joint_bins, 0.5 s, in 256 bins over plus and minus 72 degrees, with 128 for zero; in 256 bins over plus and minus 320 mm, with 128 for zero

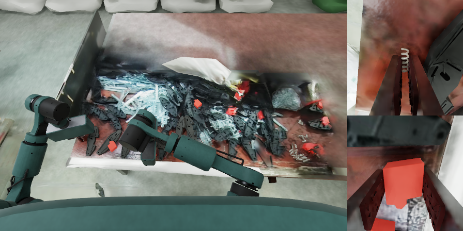R joints 138 -136 36 38 14 -93 -23, 380 84 24, -1 5 -100, -100 1 1, 29. L joints -98 -91 110 -116 0 118 -35, 439 386 15, 1 0 -100, 26 -96 1, 4. Base. Head 0 60. Camera 166 -2 684, 50 0 -87, -1 -100 0

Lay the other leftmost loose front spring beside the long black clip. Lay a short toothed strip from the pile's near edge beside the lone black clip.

129 128 128 131 128 125 128 131 127 128 128 125 128 133 128 57 128 128 128 128 128
